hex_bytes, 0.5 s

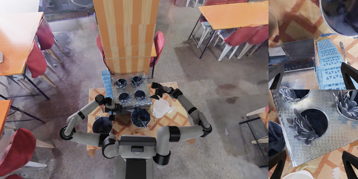R 171 1069 583, -69 70 18, 21 -4 98, 89. L -149 1130 434, -1 100 1, -100 -1 2, 89. Camera 1398, 1 87 50, 100 -2 0

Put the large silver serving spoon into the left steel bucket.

79E7FA7857C97F983200080080080080080080000C
